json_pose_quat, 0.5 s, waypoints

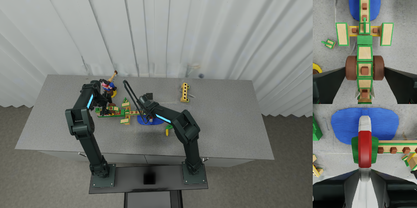R 385 -14 165, 51 0 -86, 0 100 0, 20. L 388 249 182, 1 -26 -96, -100 0 -1, 72. Camera -93 -45 1137, 46 -1 -89, -3 -100 -1
{"right": {"position": [0.385, -0.014, 0.165], "rotation": [0.267, -0.001, 0.964, 0.000], "gripper": 0.020}, "left": {"position": [0.388, 0.249, 0.182], "rotation": [0.092, 0.701, -0.701, 0.096], "gripper": 0.072}}

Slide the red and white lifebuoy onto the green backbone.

{"right": {"gripper": 0.005}, "left": {"position": [0.388, 0.220, 0.180], "rotation": [0.098, 0.702, -0.699, 0.096], "gripper": 0.057}}
